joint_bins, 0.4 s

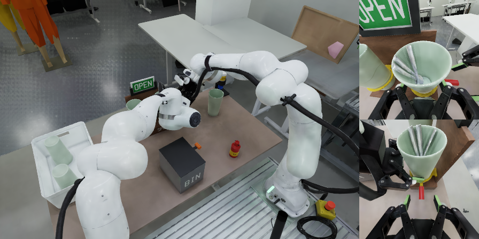R joints 27 21 -21 -106 58 121 -108, 635 -180 113, 6 64 -77, 100 -9 0, 69. L joints -12 38 -41 -97 106 125 -110, 643 -81 125, 88 1 -48, 1 -100 0, 83. Camera -182 337 982, 59 -38 -72, -54 -84 1

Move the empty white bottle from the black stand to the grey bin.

129 112 120 123 111 127 153 208 128 123 127 121 127 126 124 255
